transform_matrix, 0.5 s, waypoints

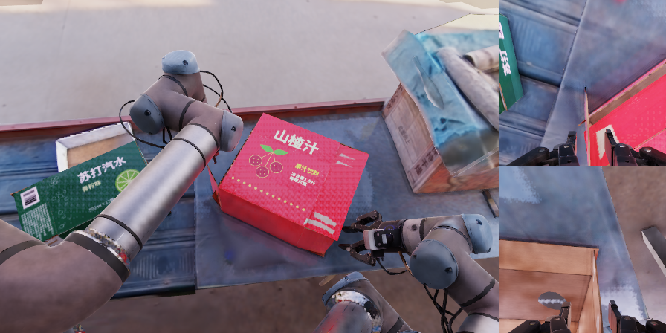R 288 -250 149, 25 60 -76, -92 40 2, 44. L 526 106 200, -26 -8 -96, 33 -94 -1, 34. Camera 60 25 995, 48 -4 -87, -8 -100 0
right matrix: -0.315 -0.916 0.248 0.288 -0.690 0.401 0.602 -0.250 -0.651 0.019 -0.759 0.149; gripper: 0.044
left matrix: 0.908 0.331 -0.256 0.526 0.321 -0.944 -0.084 0.106 -0.269 -0.006 -0.963 0.200; gripper: 0.034

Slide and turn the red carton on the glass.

right matrix: -0.316 -0.916 0.248 0.281 -0.688 0.401 0.605 -0.246 -0.653 0.021 -0.757 0.146
left matrix: 0.908 0.331 -0.257 0.526 0.321 -0.944 -0.083 0.106 -0.270 -0.007 -0.963 0.200; gripper: 0.033
